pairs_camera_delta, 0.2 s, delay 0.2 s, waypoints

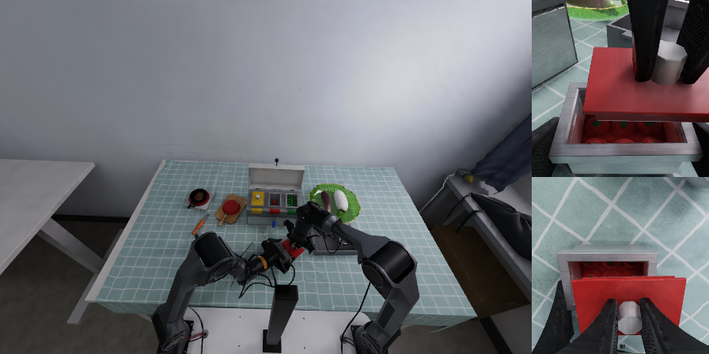R 112 264 827, -11 69 71, 61 61 -50, 16. L 85 298 870, 73 -12 67, 60 58 -55, 84. Camera 865, 2 -70 -71

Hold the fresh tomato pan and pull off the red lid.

R: position x=+33 y=+23 z=-48 rotation rx=+4.3 ry=-2.9 rz=+1.8 grip=-14 | L: position x=-3 y=-2 z=+2 rotation rx=+0.3 ry=-1.3 rz=-1.1 grip=+15
